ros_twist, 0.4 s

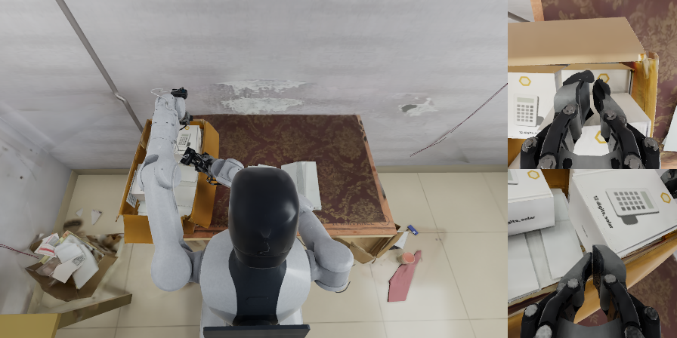R 473 258 270, 54 71 -45, 84 -45 29, 0. L 692 314 266, 45 -2 -89, -5 -100 0, 0. Camera -110 22 1267, 47 -3 -88, -2 -100 2

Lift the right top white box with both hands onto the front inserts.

right_twist: {linear: {x: 0.013, y: 0.081, z: -0.024}, angular: {x: -0.01, y: -0.01, z: 0.01}}
right_gripper: {position: 0.000}
left_twist: {linear: {x: 0.000, y: 0.000, z: 0.000}, angular: {x: 0.00, y: 0.00, z: 0.00}}
left_gripper: {position: 0.000}
